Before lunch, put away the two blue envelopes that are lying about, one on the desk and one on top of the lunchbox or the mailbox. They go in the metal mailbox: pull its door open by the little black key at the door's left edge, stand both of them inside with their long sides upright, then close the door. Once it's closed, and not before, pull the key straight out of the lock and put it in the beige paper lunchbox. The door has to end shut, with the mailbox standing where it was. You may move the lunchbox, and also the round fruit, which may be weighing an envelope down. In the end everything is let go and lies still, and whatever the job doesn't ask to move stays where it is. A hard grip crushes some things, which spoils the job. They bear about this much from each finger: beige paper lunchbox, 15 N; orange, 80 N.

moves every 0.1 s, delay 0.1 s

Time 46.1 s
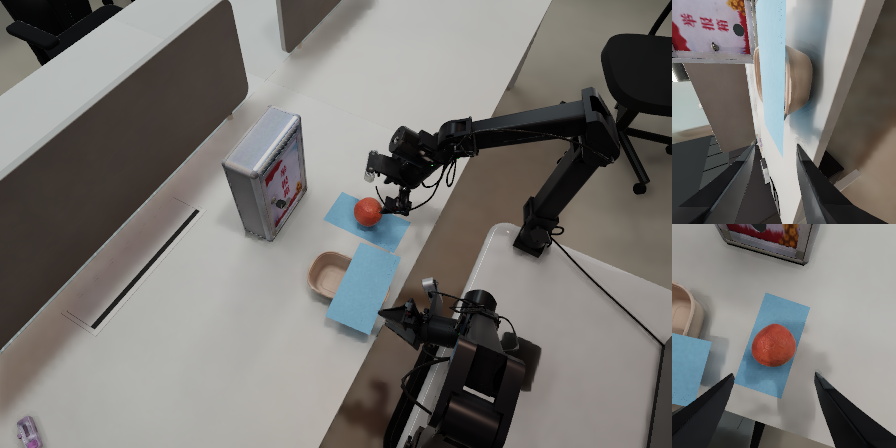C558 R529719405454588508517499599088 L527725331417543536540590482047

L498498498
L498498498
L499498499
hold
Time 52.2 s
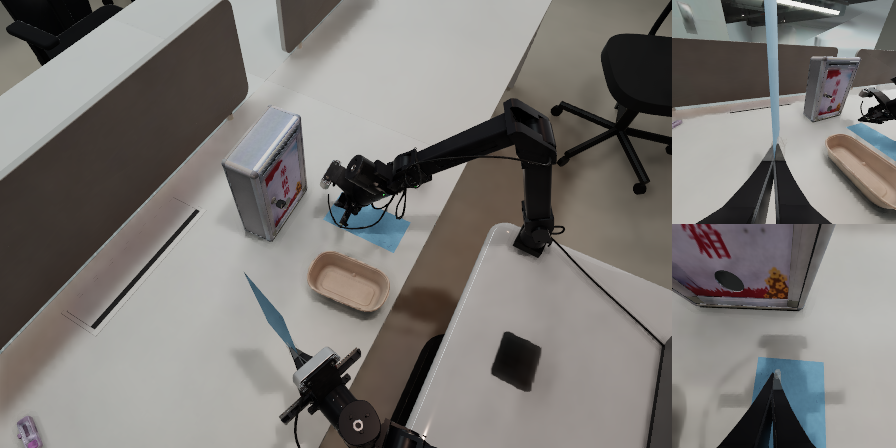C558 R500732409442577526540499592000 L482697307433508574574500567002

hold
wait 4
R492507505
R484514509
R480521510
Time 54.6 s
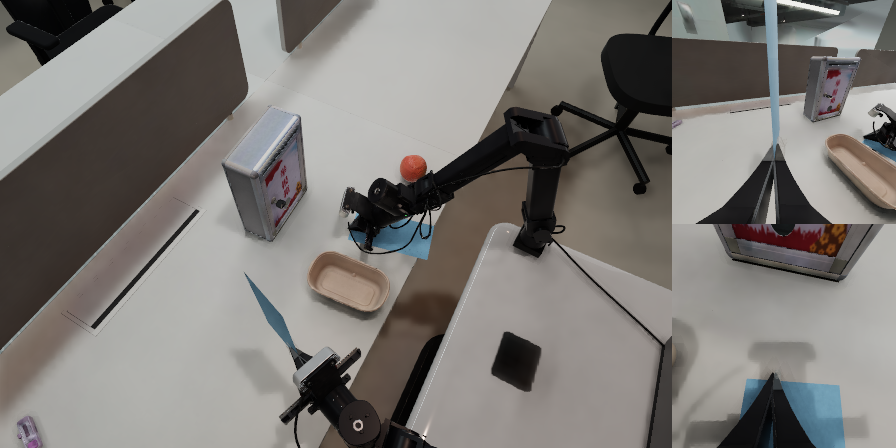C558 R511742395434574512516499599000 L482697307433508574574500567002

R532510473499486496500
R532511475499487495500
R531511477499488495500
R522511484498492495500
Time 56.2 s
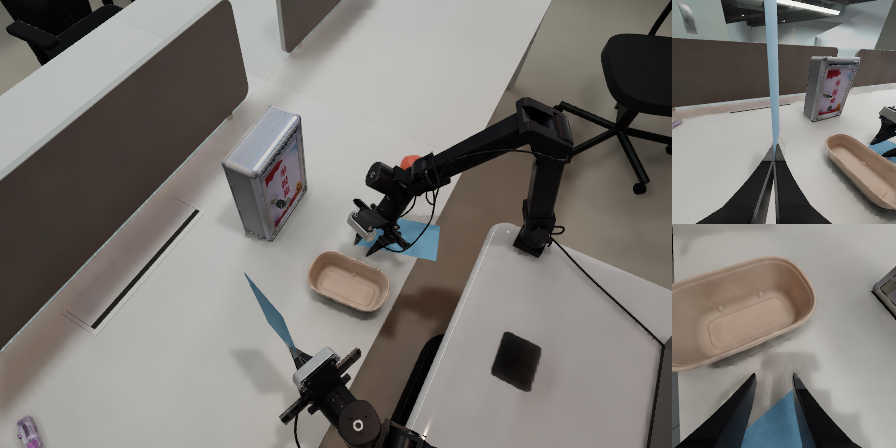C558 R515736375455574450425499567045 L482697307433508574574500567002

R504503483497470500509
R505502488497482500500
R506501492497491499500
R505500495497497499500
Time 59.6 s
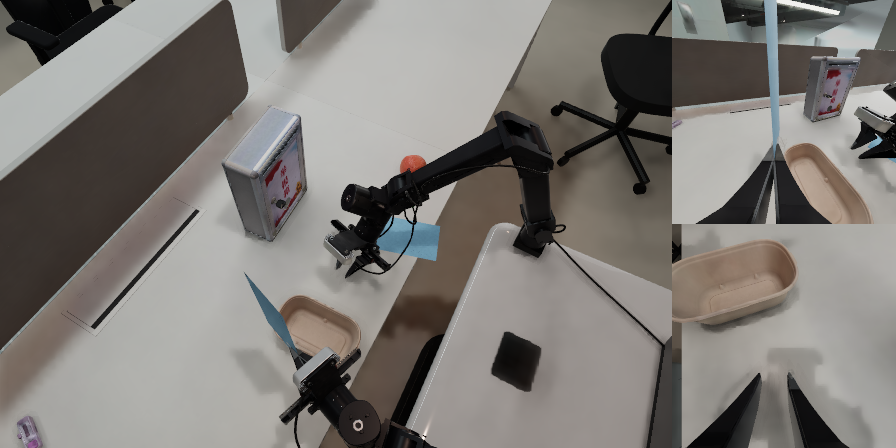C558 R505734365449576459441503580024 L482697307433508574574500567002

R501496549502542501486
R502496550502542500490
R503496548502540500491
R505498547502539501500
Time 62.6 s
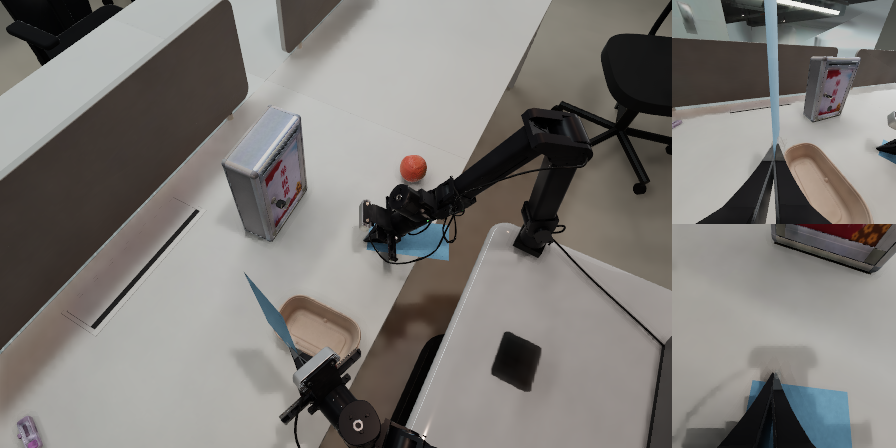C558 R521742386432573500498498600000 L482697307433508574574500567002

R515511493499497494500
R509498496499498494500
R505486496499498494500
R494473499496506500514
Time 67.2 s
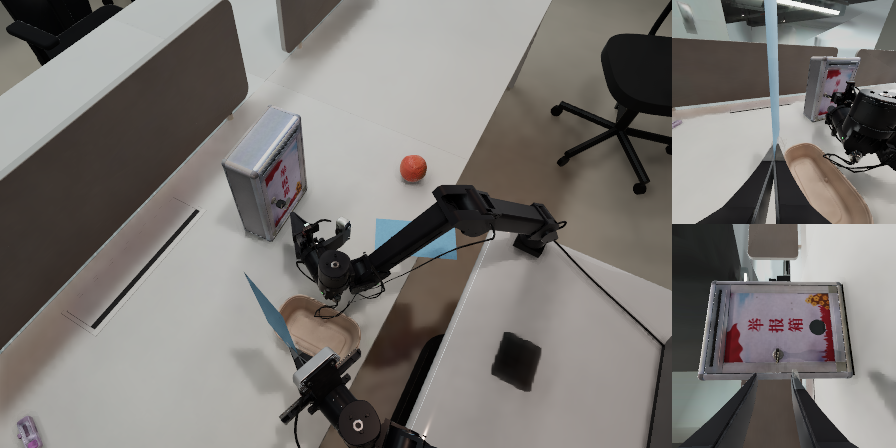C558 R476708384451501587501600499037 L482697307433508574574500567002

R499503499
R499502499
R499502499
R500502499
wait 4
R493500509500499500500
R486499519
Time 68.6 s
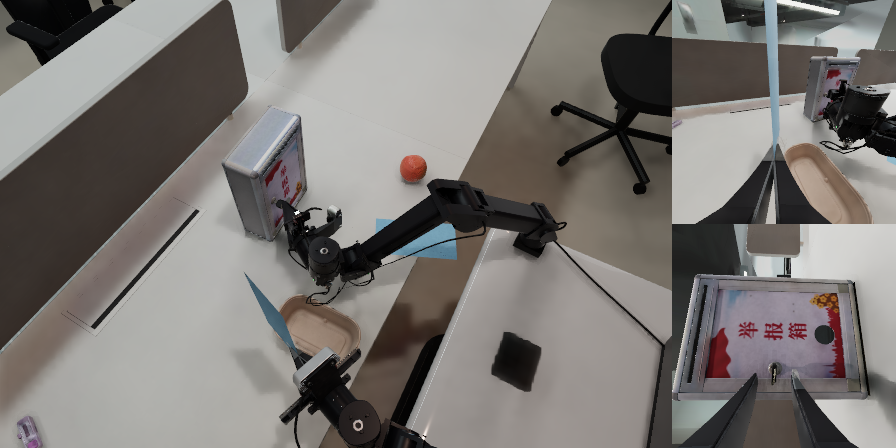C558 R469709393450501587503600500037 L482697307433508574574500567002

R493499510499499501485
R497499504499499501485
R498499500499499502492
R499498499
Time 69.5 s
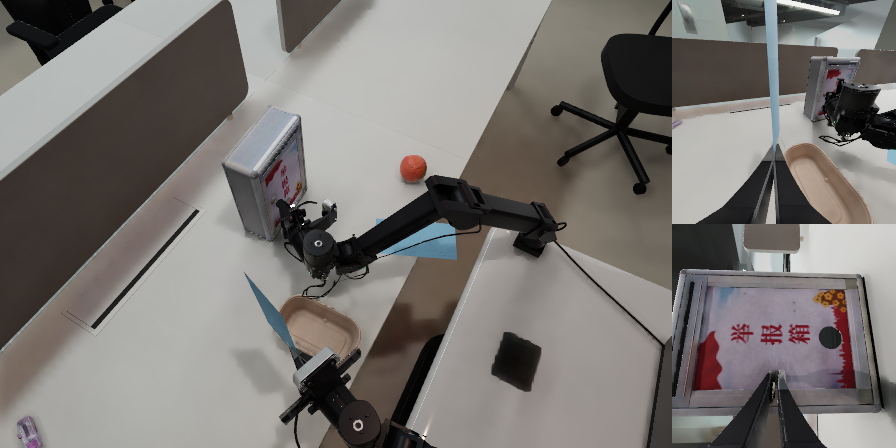C558 R468708395449501586501600499005 L482697307433508574574500567002

hold
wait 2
R507502498500493499496
R514501497500486499496
R520501496500481499496
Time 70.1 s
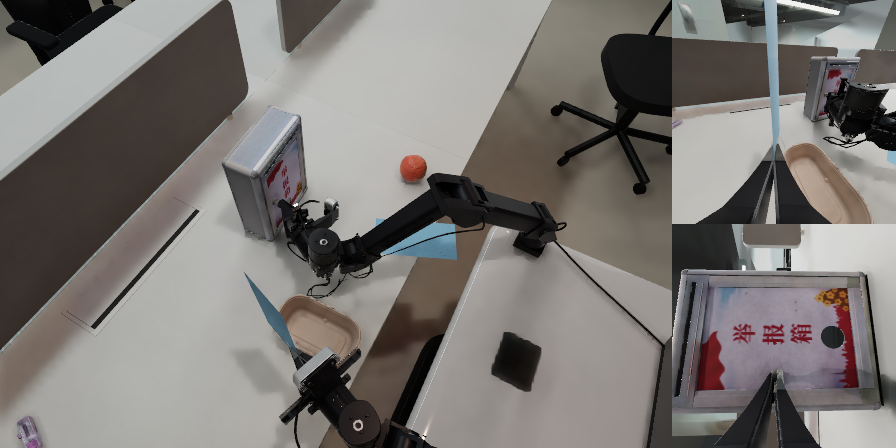C558 R470708394441502581502600499005 L482697307433508574574500567002

R522501496500479500496
R523501498500478500496
R523501499500478500496
R522500501500478500496
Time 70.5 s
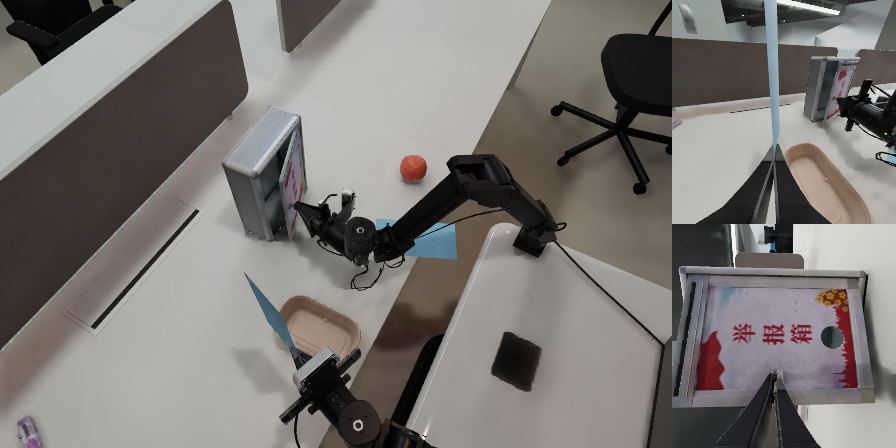C558 R479708393421502561502600500005 L482697307433508574574500567002

R522500503499477500496
R522500505499477500496
R522500506499477500496
R521500508499478500496 L505502520500502500499
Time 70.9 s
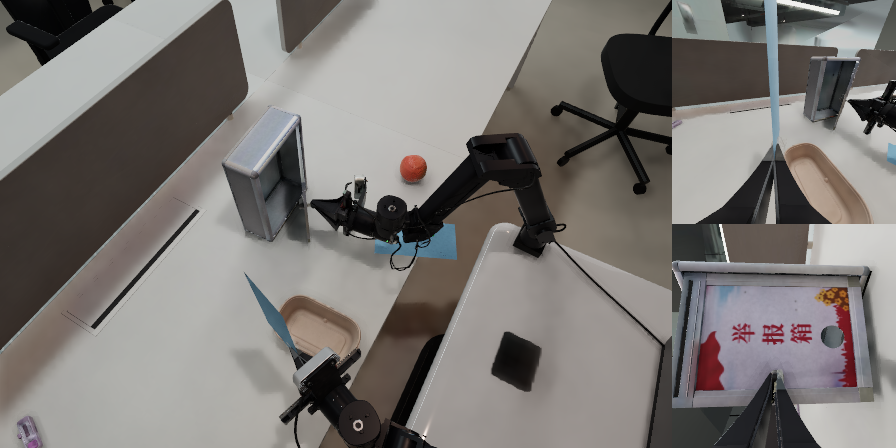C558 R489708395405503530503600500005 L483697308434509575575500566002

R521500510499478501496 L509504540500503500499
R521499512500478501496 L510504556501502501499
R520499514500478500496 L509501564502500502499
R519499516500478500496 L509497569504500504499
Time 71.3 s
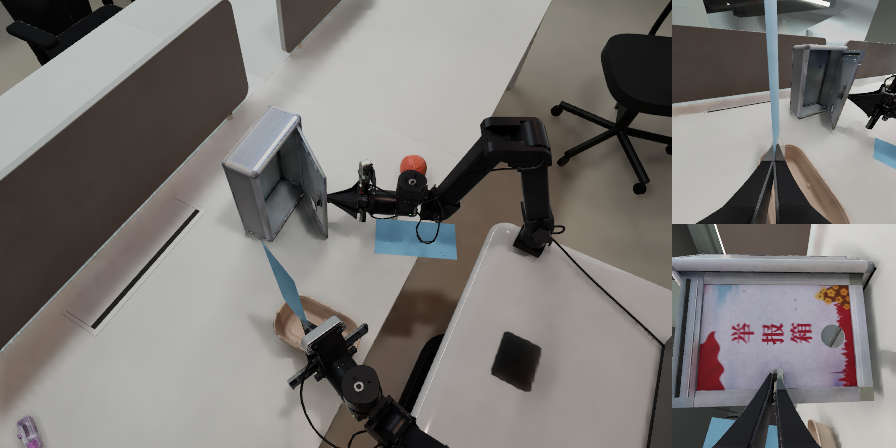C558 R496708398400503503503600500005 L488703328440513579580500560002

R518499518499478500496 L509495570505501504499
R517499519499478500496 L508500569505501503499
R516499519499478500496 L508505569505501502499
R513499520499478500496 L505516567504500502499
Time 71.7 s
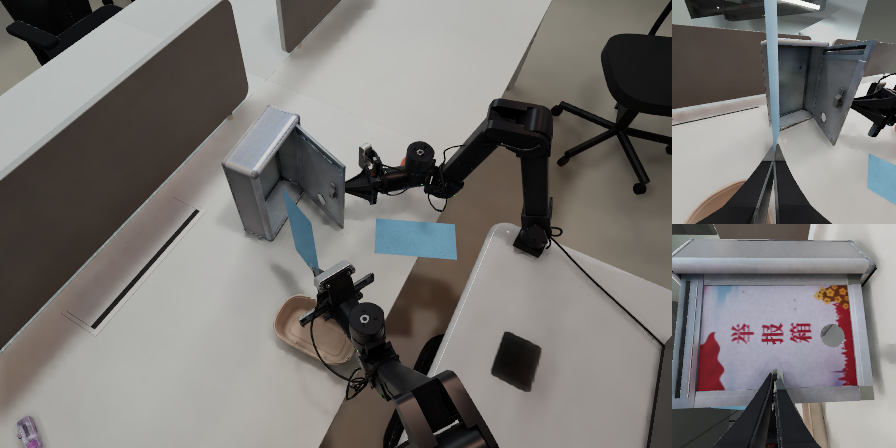C558 R503708406404503473503600500005 L491706357443510582582502557002

R512499520499478500496 L503522566504500502499
R510499521500478500496 L499529563504499501499
R509498522500477500496 L498532561504499501499
R507498521499479500496 L498529551503499501499
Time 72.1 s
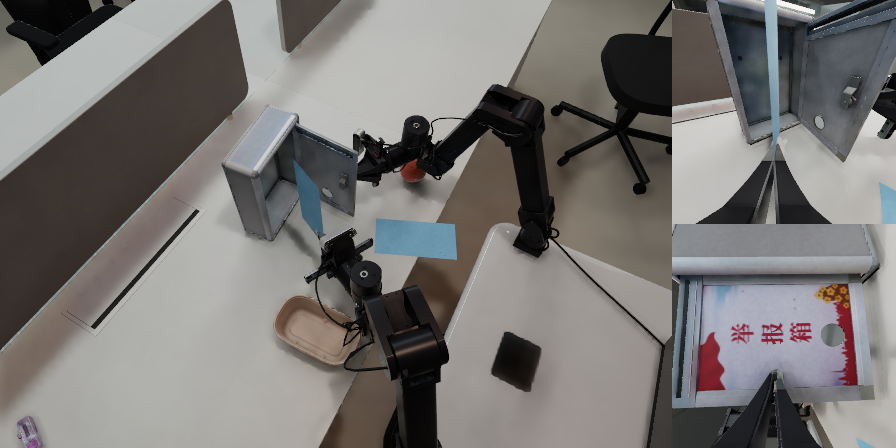C558 R507708414416502446503600500005 L491719383444506583583501556002

R506499519499481500496 L498524542503499501499
R503498510500489500496 L498510522
R501498503500497500496 L499502506
R500498500500500500527 L498496500
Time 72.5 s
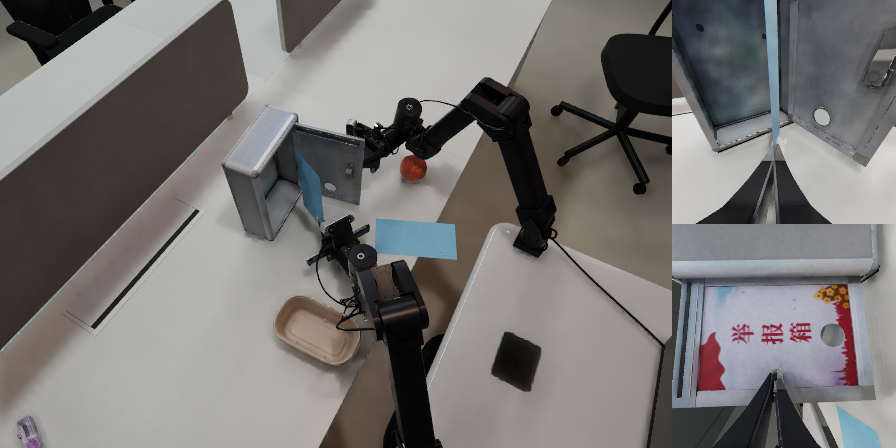C558 R509708419425502433503600500008 L491726394444505583583501556002

R499498500500500501527 L499497500
R499498500500500501518 L499498500
R499498500 L499498500
hold
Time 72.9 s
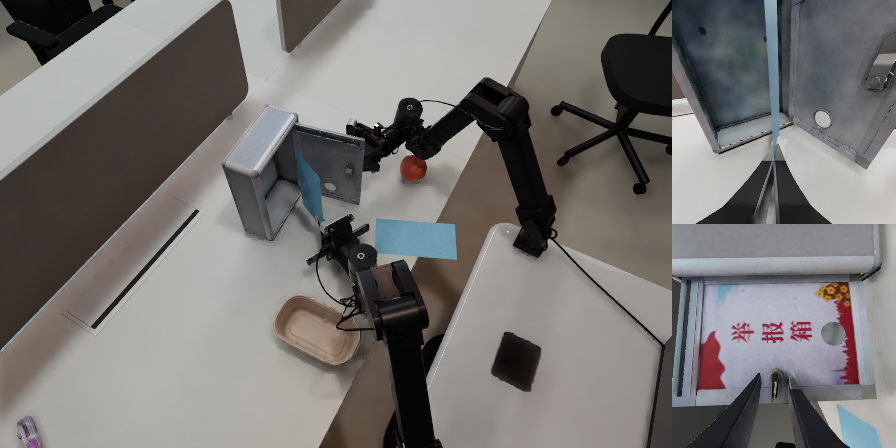C558 R509708419426502433502600500030 L491725394444504583583501556002

hold
hold
hold
hold
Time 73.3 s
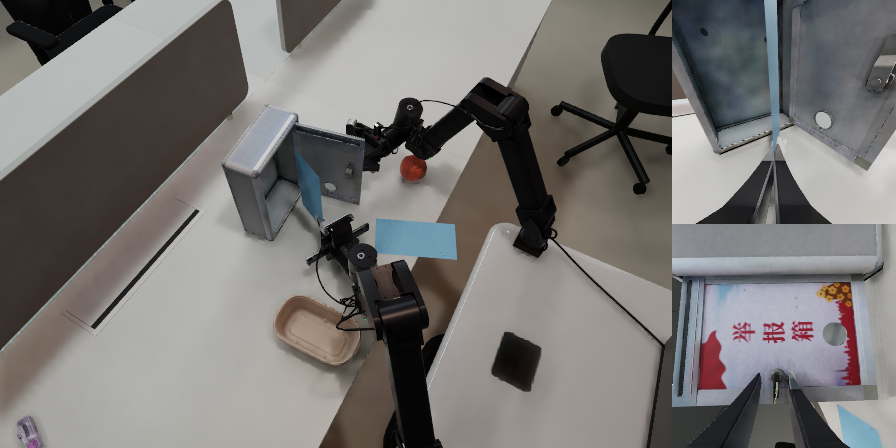C558 R509707419426501433502600500030 L491725394444504582582501557002

hold
hold
L492500514500499500499
L484501529500498500499
L478506538498497500499
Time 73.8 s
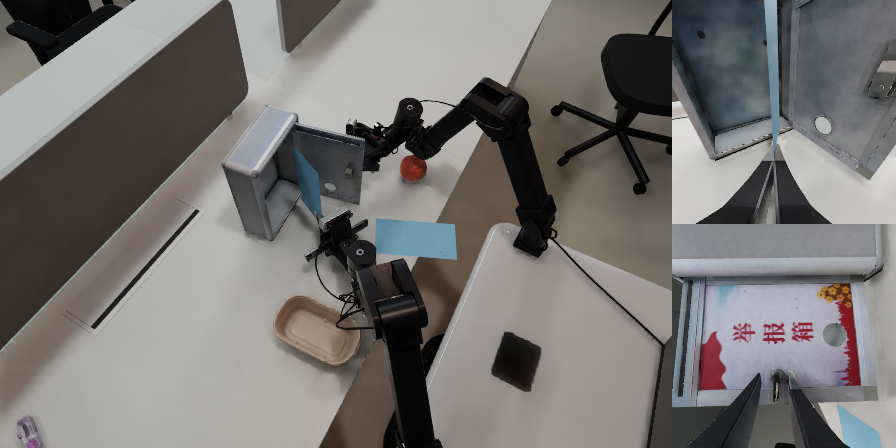C558 R509707419426501433502600500030 L489724400443501582582500557002

L475510540497497499499
L476511534497498499499
L480512528497499499499
L483513523
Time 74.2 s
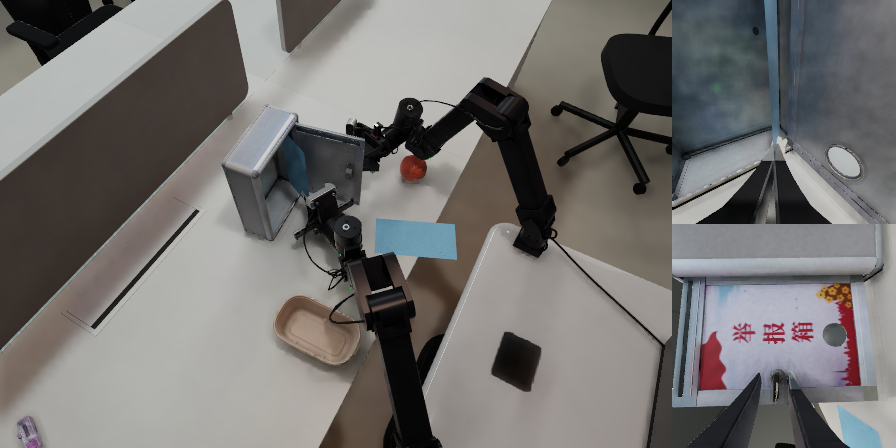C558 R508707419426501433502600500030 L478727415440503580580500560002

L484513522
L488509510498500500514
L491505498498499500507
L492501493499498500507
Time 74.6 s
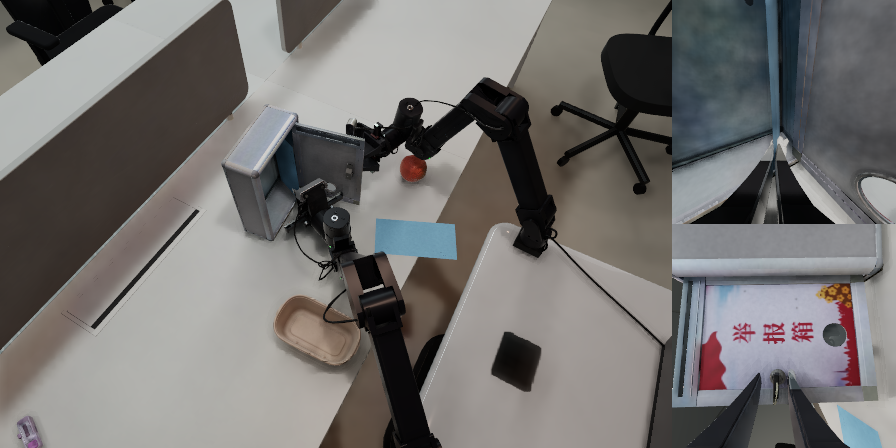C558 R508707419426501433502600500030 L474730418439504579579501561009

L492500492
L485496488501494500509
L478493484501490500507
L468492482501485500510
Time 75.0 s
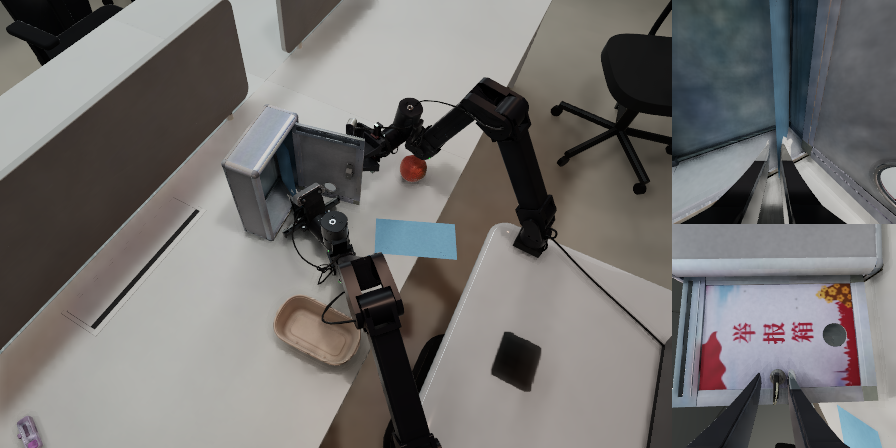C558 R508707419426501433502600500030 L471732414435505575576502565017

L462492482501481500507
L463494489501481500509
L468501494499482500506
L494505488498489499500
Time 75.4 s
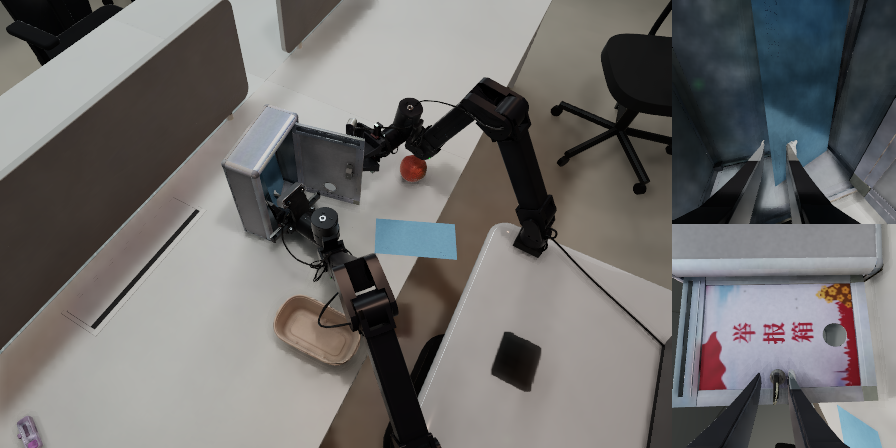C558 R508707419426501433502600500030 L457728410418502558558500582027

L519504480498496499500
L538495474
L547485472503501500500
L553475472504505490505
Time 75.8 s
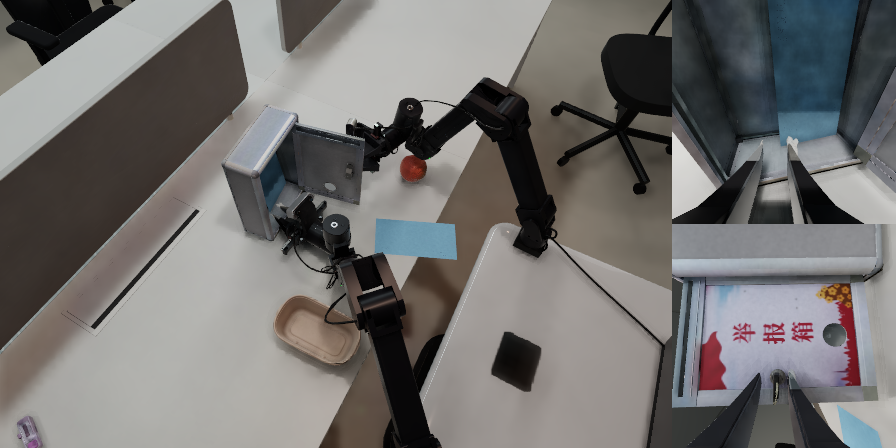C558 R508707419426501433502600500030 L469730400417506555556503583028

L558471474503510481505
L561467477504513473509
L565474478503516468507
L565487477502514464508
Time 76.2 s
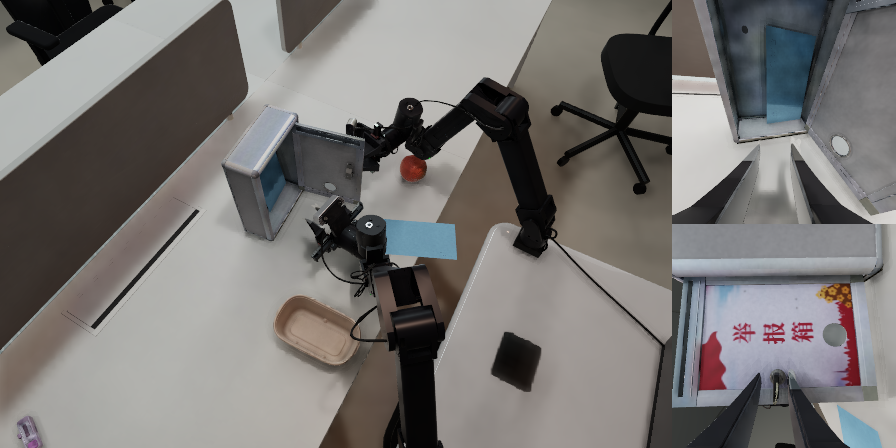C558 R508707419426501433502600500030 L493716391431524568565480573037

L563495476502511462505
L559506474501507461506
L557509474501505461500
L556510474501504461505
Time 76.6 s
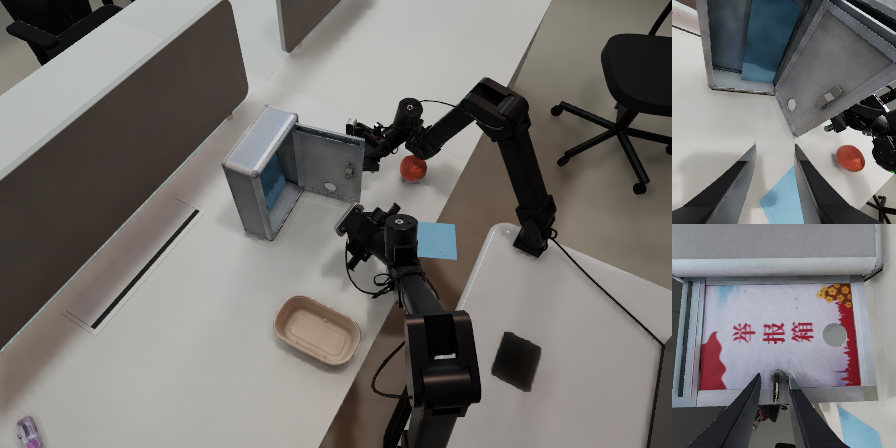C558 R508707419426501433502600500030 L516713383457547577555446564045

L556510475501504461500
L560518480500503462500
L565526484499503463500
L565536491497502469500
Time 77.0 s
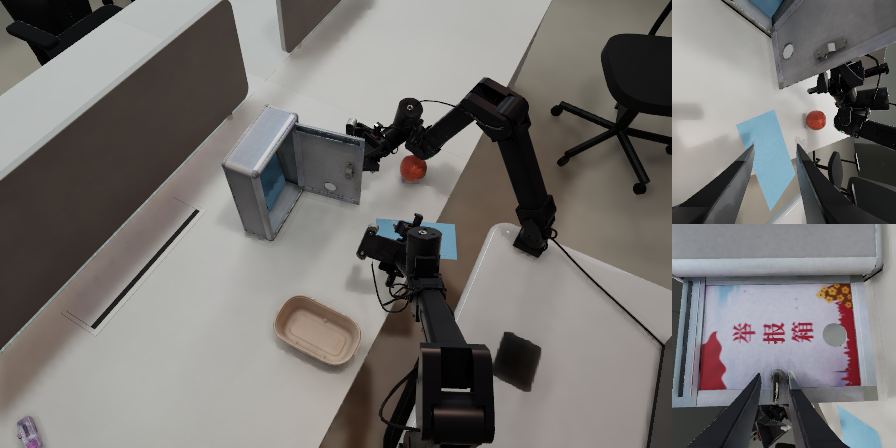C558 R508707419426501433502600500030 L539718376486558580527424560047

L561539499496501474500
L549535502496500480500
L539528502497499484500
L520514502499499491500
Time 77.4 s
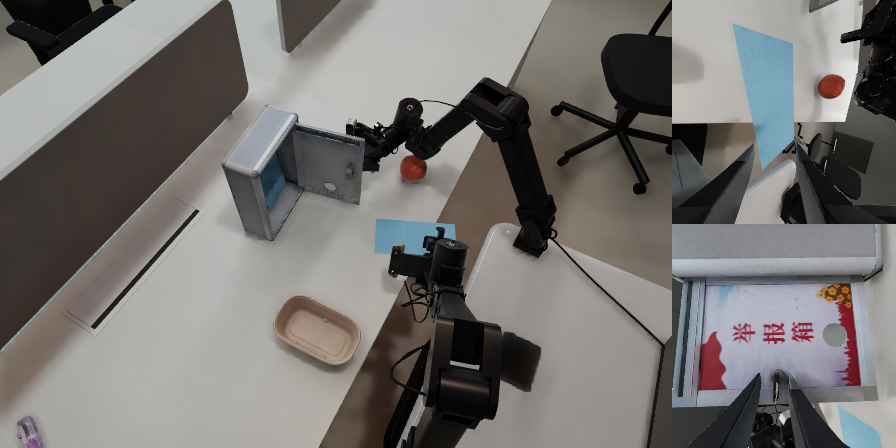C558 R508707419426501433502600500030 L560733376504563577506423563047

L507504501500500496500
hold
hold
hold
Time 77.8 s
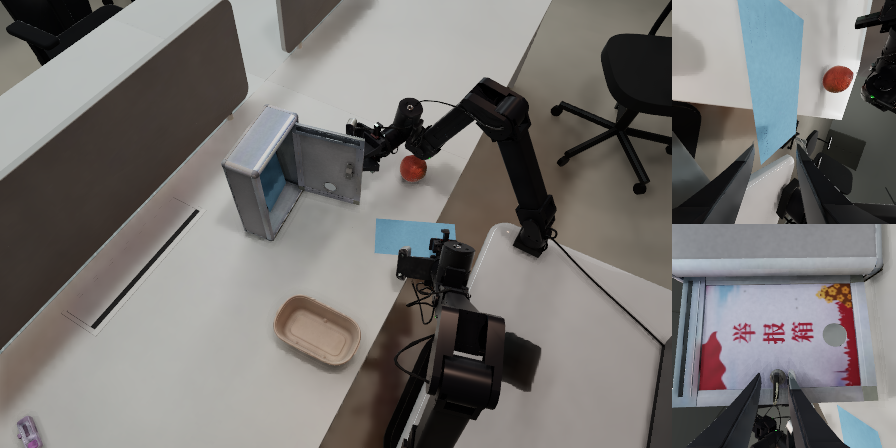C558 R508707419426501433502600500030 L561733377505562578505422562047

hold
hold
hold
hold
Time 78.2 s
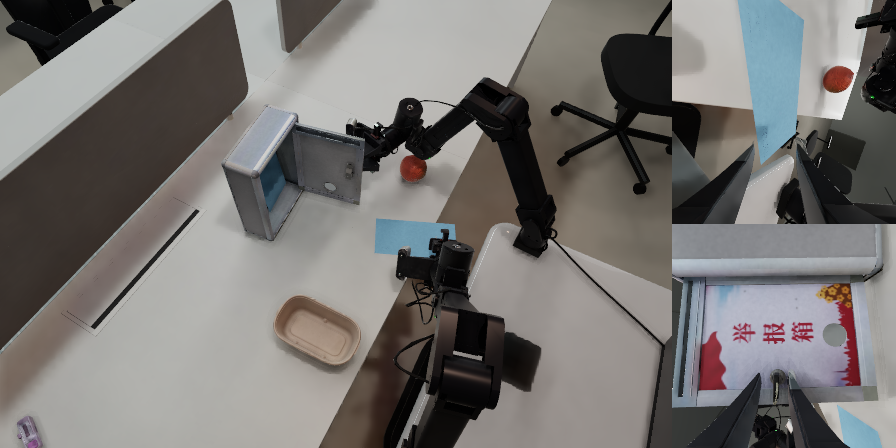C558 R508707419426501433502600500030 L561733377506563578504422563047

L500511506499501500500
L500521513499503500500
L501521519500503500500
L503515523
L503506516
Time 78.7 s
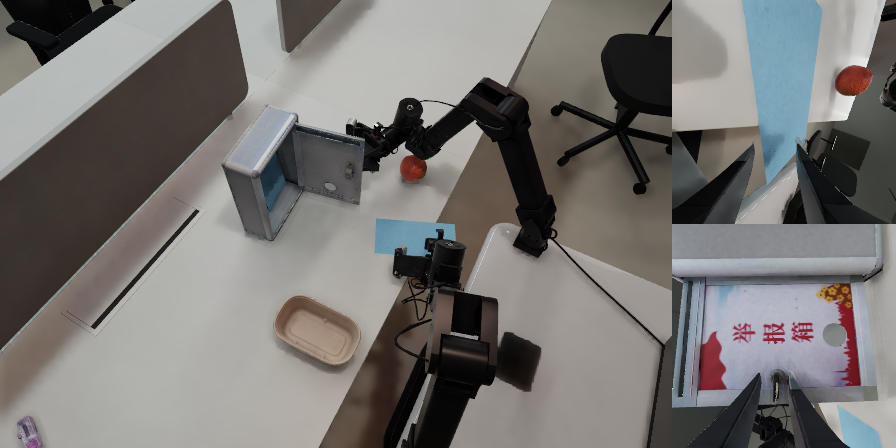C558 R508707419426501433502600500030 L561741383507564576505423564047

L502501506
L501489504501501500486
L501480505501501501486
L501474505501501501474
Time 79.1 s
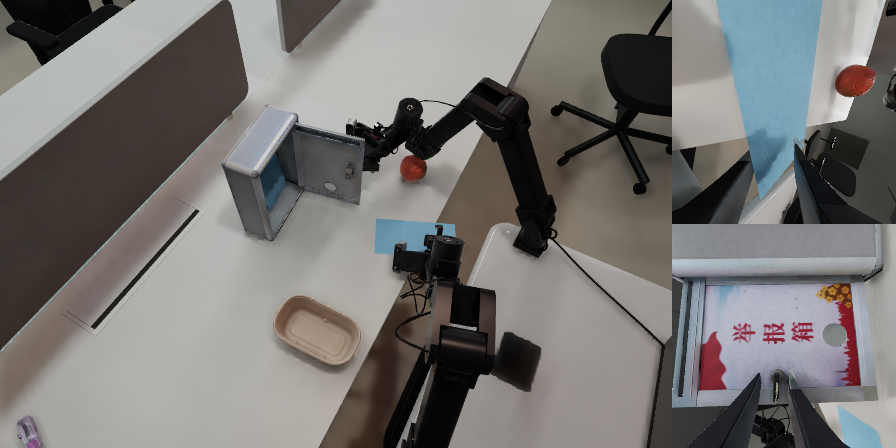C558 R508707419426501433502600500030 L561738385508563577505423563031

L501474505501500501481
L500477503500500501474
L500479502500500501483
L500487501500500501495
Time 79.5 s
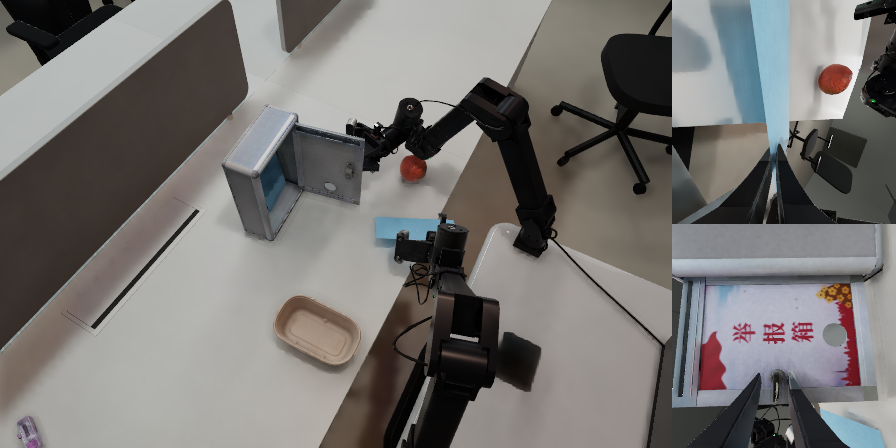C558 R508707419426501433502600500030 L562728387508561579505421561002

L499501497
L496488494
L493475490
L480464490502499507499
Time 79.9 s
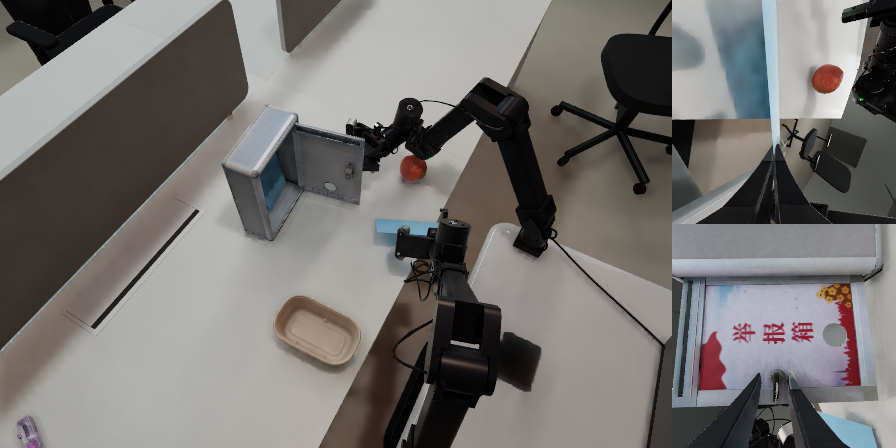C558 R508707419426501433502600500030 L561724385508563577506423563002

L468461492504499514499
L454474498506497525499
L446489502507497533499
L443496504508496537499
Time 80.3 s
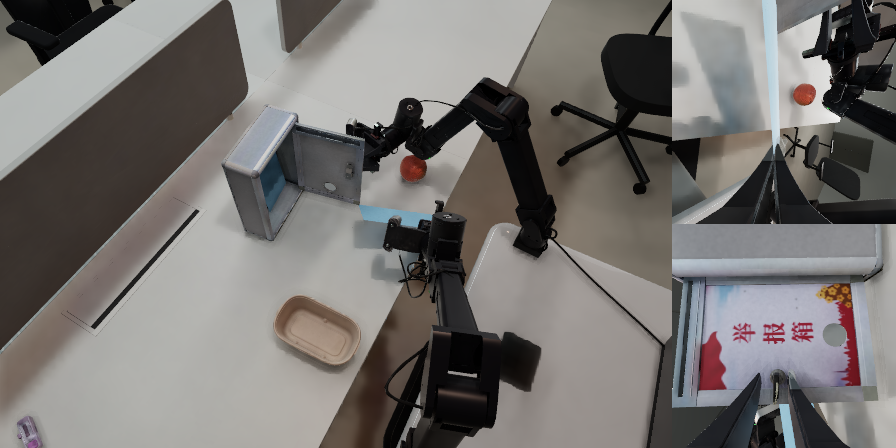C558 R508707419426501433502600500030 L546715383491558581524423559002

L442492507509496538499
L443489509510497538499
L443490508510497538499
L444489508510497538499
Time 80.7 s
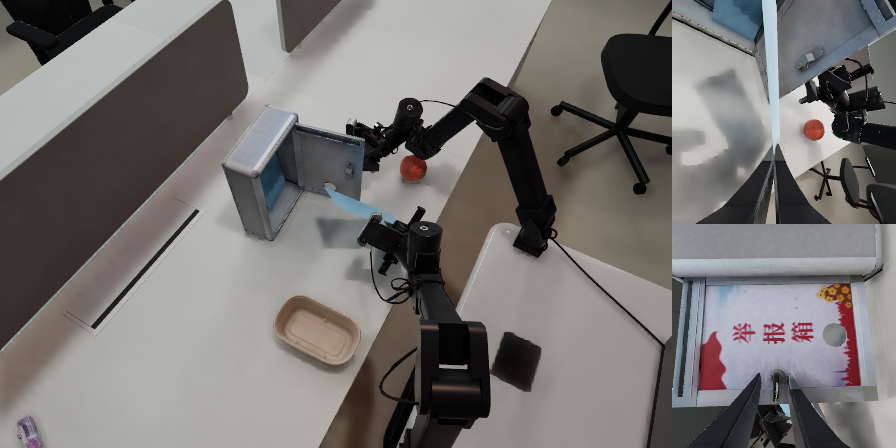C558 R508707419426501433502600500030 L525714385464540585555436553002

L445488508509496538499
L450492511505496537499
L455498514501496535499
L462504518497496533499
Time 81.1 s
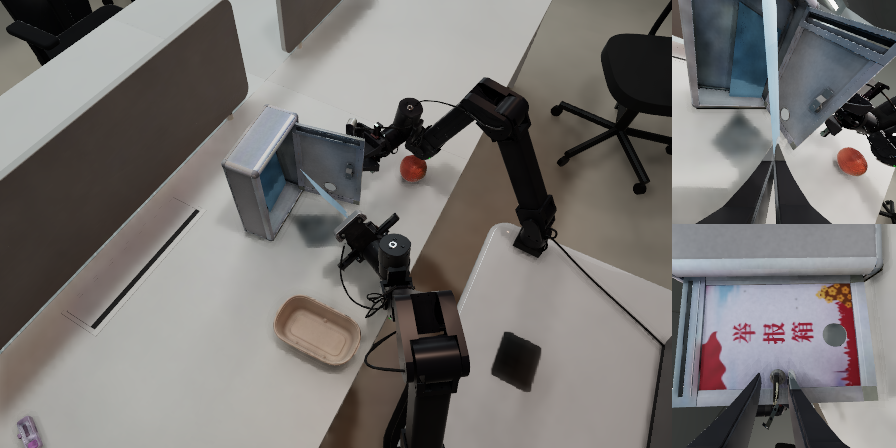C558 R508707419426501433502600500030 L503716390447515583577468555002

L467507520494496531499
L473507517493496526499
L477506514494496522499
L487501507497497513499
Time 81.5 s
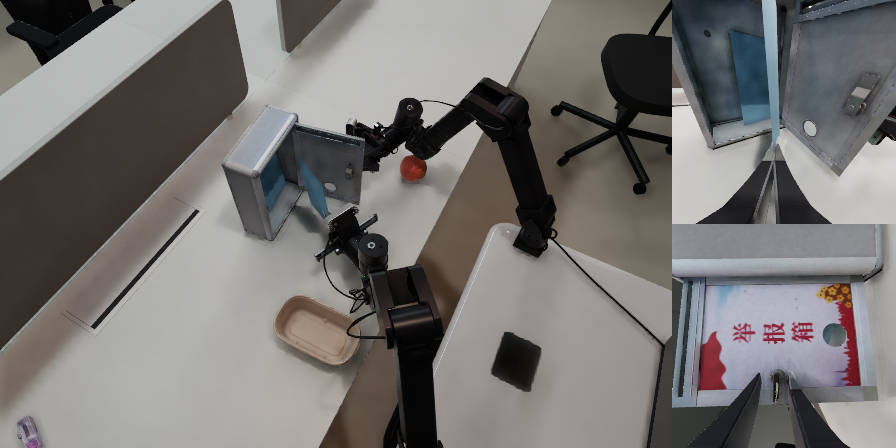C558 R508707419426501433502600500030 L493720396441506581581495559002

L495498502499499506499
L499494500
L500496500
L500496500
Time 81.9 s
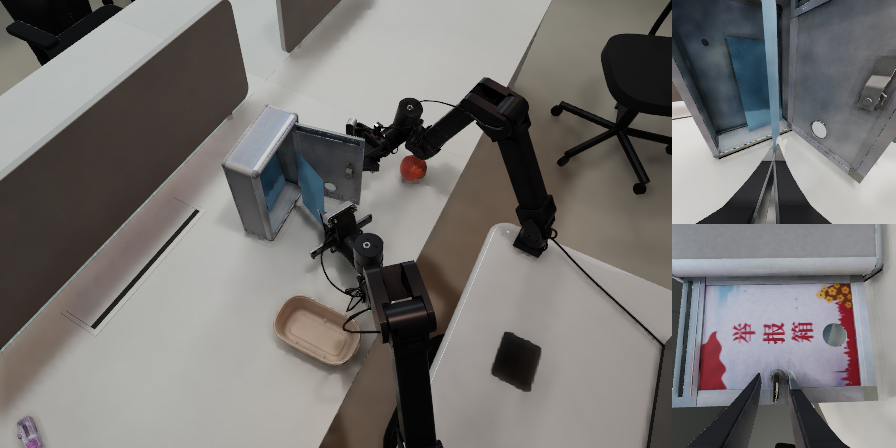C558 R508707419426501433502600500030 L492721396440505580580500560002

L500496500
L500497500
L500498500
hold
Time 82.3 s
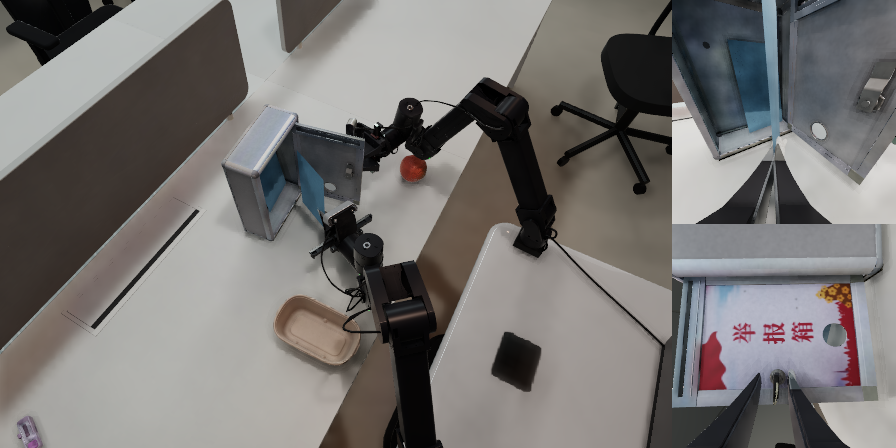C558 R508707419426501433502600500030 L492720396440504580580500560002

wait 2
L491500513
L482501526
L475506535
L473511538497500500499
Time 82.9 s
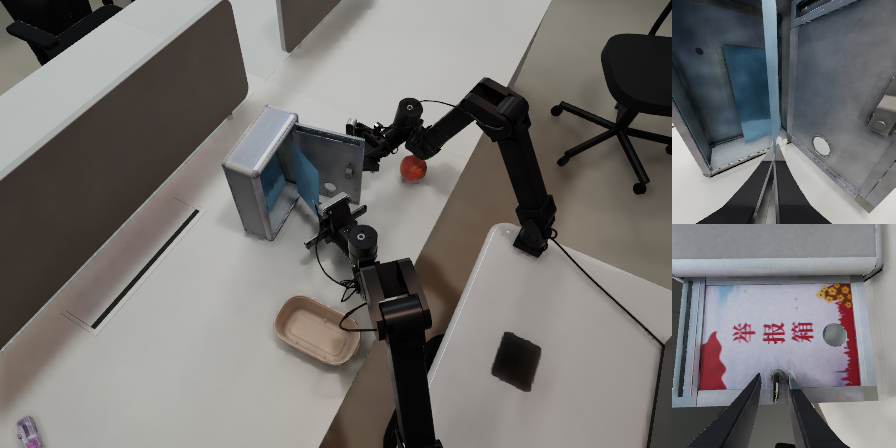C558 R508707419426501433502600500030 L486719404440502580580499560002

L478513533497500499499
L483514526497501499499
L485514522
L487513522
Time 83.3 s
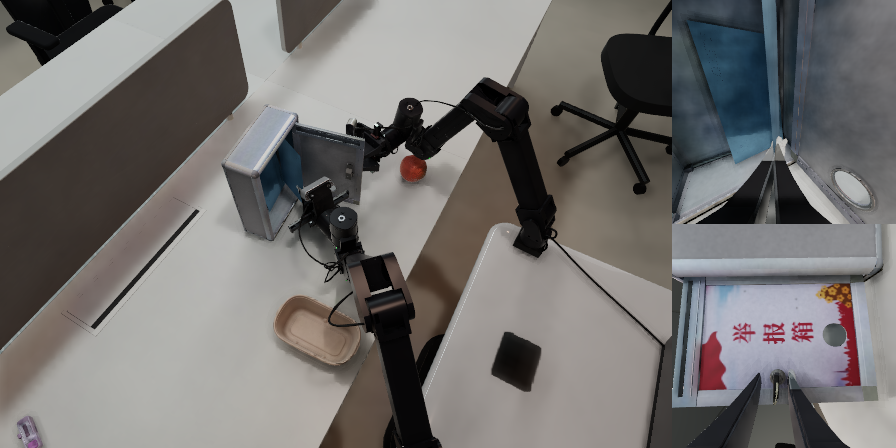C558 R508707419426501433502600500030 L477722415440503580580500560002

L490510510498499499514
L492507498498498499507
L492504493499498500507
L492503492500497500500
